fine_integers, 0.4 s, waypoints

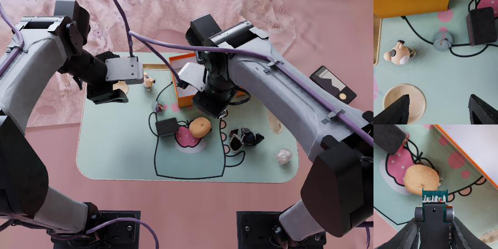R 280 -54 123, -3 6 -100, 81 -58 -6, 29. L 328 164 119, 4 -39 -92, -99 -11 0, 54. Camera 48 4 714, 30 0 -95, 1 -100 0
28023,-5411,12260,-27357,-14064,-75,2907,32775,16441,11918,21102,-18945,4326,5416

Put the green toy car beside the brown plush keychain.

22876,-4392,12796,-26241,-16053,-762,2504,32752,16541,12639,21291,-18843,4510,5458
